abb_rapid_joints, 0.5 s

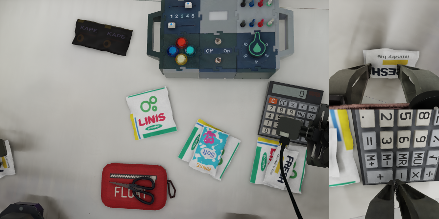R joints -32 22 33 4 24 -113, 327 -484 46, 17 -6 -98, 96 -19 18, 0. L joints 35 15 50 -2 24 108, 219 442 35, 2 0 -100, -95 -30 -2, 47. Camera 297 -187 860, 9 13 -99, 4 -99 -13
T_ROB_R: MoveAbsJ [-32.2,22.3,32.5,3.5,23.5,-113.1], vmax, fine, tool0;
T_ROB_R: g_MoveTo 0.0;
T_ROB_L: MoveAbsJ [34.9,14.7,49.8,-2.2,24.0,108.5], vmax, fine, tool0;
T_ROB_L: g_MoveTo 46.6;

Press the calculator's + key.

T_ROB_R: MoveAbsJ [-32.6,26.4,34.3,3.0,25.4,-113.4], vmax, fine, tool0;
T_ROB_L: MoveAbsJ [35.3,16.7,49.7,-2.1,23.9,108.8], vmax, fine, tool0;
T_ROB_L: g_MoveTo 46.3;
